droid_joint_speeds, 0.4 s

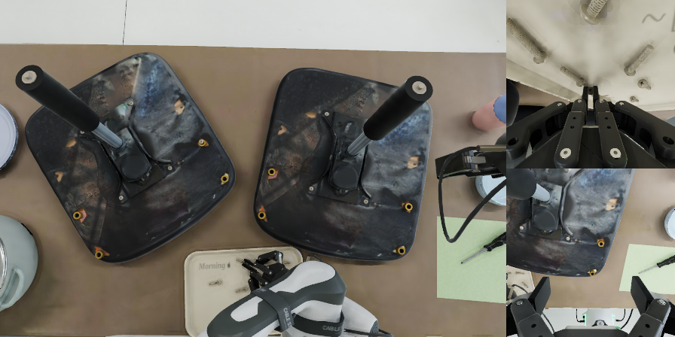R joints 1 -2 5 -93 0 89 6, 530 -345 344, -5 -2 -100, 2 -100 2, 88. L joints -38 33 -36 -104 46 89 23, 334 13 18, 28 65 -71, -92 39 0, 9. Camera 450 15 874, 15 -1 -99, 1 -100 1

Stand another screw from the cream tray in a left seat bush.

[0.00, 0.00, 0.00, 0.00, 0.00, 0.00, 0.00, 0.00, 0.34, -0.59, -0.13, -0.32, -0.26, 0.12, 0.34, 1.00]
